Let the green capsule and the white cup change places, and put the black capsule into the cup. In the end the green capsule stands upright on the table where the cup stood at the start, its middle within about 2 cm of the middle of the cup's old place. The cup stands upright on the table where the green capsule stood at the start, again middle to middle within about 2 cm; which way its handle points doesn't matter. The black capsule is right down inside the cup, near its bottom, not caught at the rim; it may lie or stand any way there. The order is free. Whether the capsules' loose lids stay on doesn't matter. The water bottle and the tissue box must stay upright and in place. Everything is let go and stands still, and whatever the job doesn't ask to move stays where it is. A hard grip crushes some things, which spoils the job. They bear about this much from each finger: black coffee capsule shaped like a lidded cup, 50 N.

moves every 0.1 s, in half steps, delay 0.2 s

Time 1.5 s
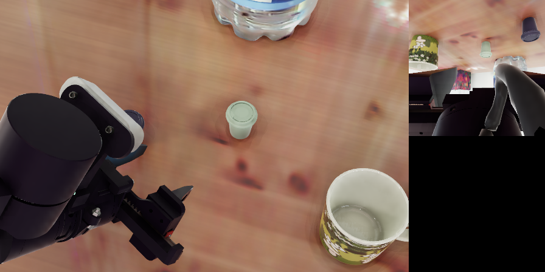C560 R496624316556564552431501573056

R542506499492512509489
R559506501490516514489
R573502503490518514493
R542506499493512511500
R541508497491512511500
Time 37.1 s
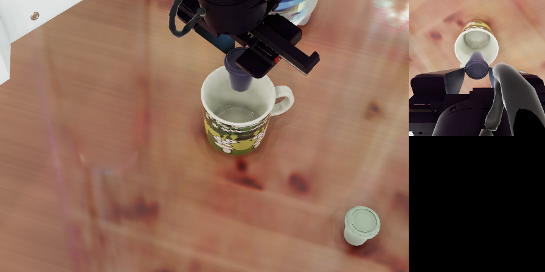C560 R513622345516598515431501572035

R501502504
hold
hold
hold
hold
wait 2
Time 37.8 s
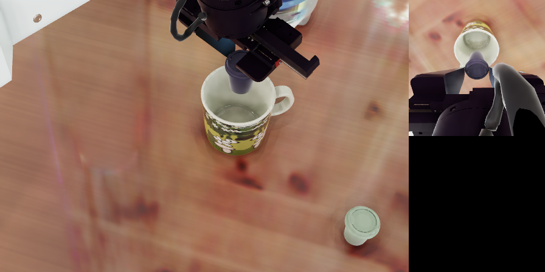C560 R513623345516598515431500572035

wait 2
R503528503
R506550506
R509552508
R507528508
R504522505
R503522503
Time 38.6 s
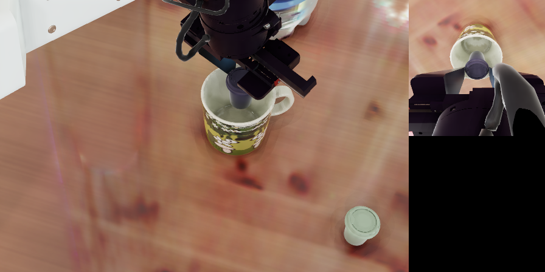C560 R513631345515598514431500572035

R501522504
R503518503
R501518502
R501516502
R501514502
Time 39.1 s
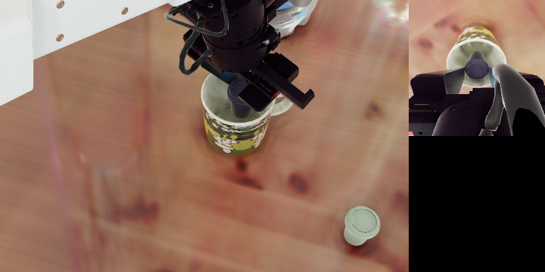C560 R514637346516598515431500573035

R501514502
R501514502
R501508502499500498514
R501502502499500498505
hold
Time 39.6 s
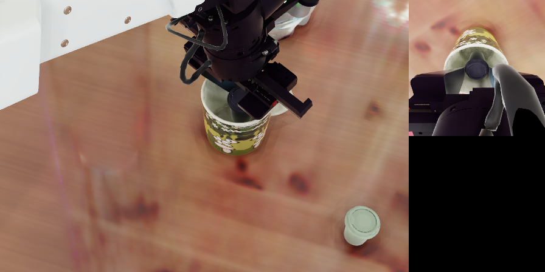C560 R514641346516598515431500573036

hold
hold
hold
hold
hold
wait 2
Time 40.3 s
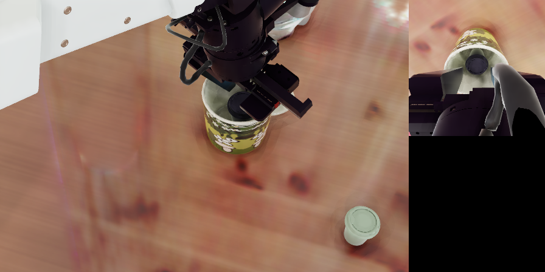C560 R514641346516598515431501573040

hold
R497480499
R495458497
R485444486501500502520
R477438474500500500520
R467436463500500500539
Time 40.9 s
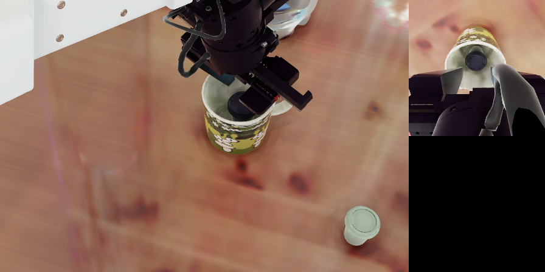C560 R513637346517598515431501572045

R460436456498500501529
R475458470498500501516
R491484486
R500500494
R501498496
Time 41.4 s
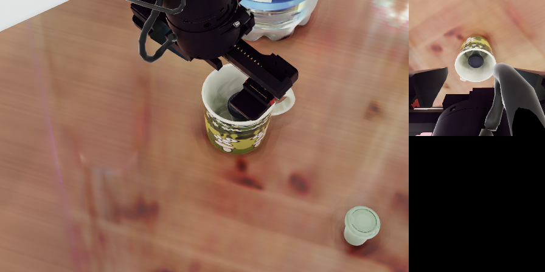C560 R507624340516597515431501572087

R501498496
R501498496
R501498497
hold
hold
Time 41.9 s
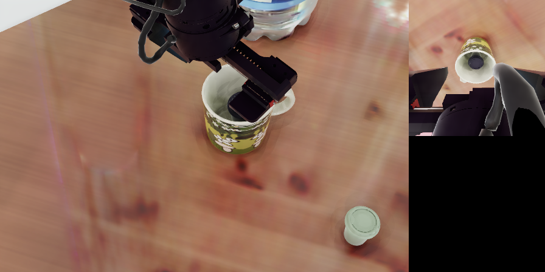C560 R506624339516598514431501572087

hold
hold
hold
hold
hold
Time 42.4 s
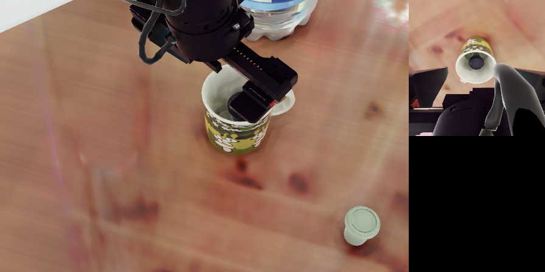C560 R506624339516598514431501572087

hold
hold
hold
hold
hold
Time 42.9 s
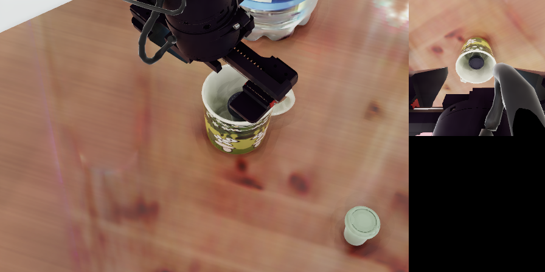C560 R507624339516598514431501572087

done
